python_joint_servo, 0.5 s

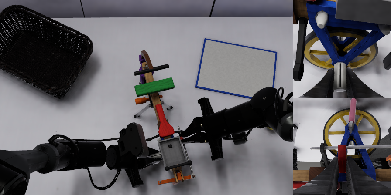R joints 15 106 -58 59 62 53, 284 -77 112, -10 72 -69, -98 -17 -3, 9. L joints -27 110 -37 68 -45 -28, 254 -4 49, 16 -81 -57, -96 -26 10, 13. Camera 28 14 931, 40 0 -92, 1 -100 0
right.servo_j([0.265, 1.853, -1.006, 1.037, 1.078, 0.926])
right.gripper.move(0.009)
left.servo_j([-0.473, 1.928, -0.652, 1.189, -0.789, -0.487])
left.gripper.move(0.013)

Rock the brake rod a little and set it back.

right.servo_j([0.211, 1.939, -1.062, 1.101, 1.171, 0.849])
right.gripper.move(0.001)
left.servo_j([-0.474, 1.927, -0.651, 1.189, -0.789, -0.487])
left.gripper.move(0.000)
